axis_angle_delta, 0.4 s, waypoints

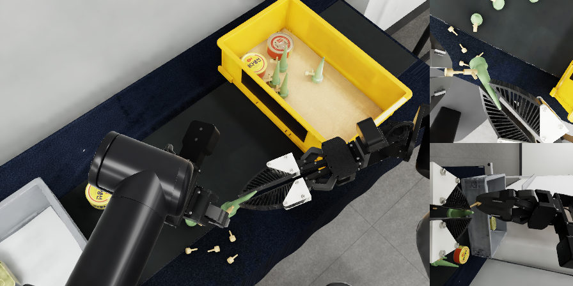R 393 -28 208, 35 91 -23, 94 -35 6, 13. L 393 42 213, -18 -32 -93, -87 -39 30, 12. Camera 172 233 1117, 35 -29 -89, -64 -77 0

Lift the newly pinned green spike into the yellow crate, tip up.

right position: 0.0 0.0 0.0; gripper: 0.0
left position: 0.1 -0.5 -0.4; rotation: 0.33 0.76 -0.55 0.1; gripper: 0.0
